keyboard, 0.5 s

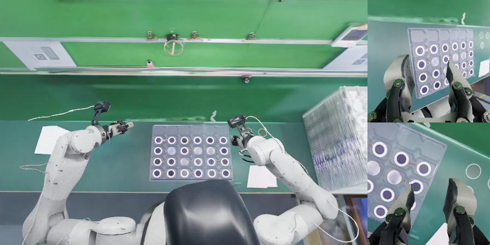R 248 938 344, -21 80 56, 92 -4 40, 42. L -238 853 361, 49 67 56, 83 -55 -7, 48. Camera 1108, 0 92 40, 100 0 0

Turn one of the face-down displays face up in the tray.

R> a42 f43 s12 k12 q2 l5 x1 L> d24 f27 s10 k8 q2 l11 x2
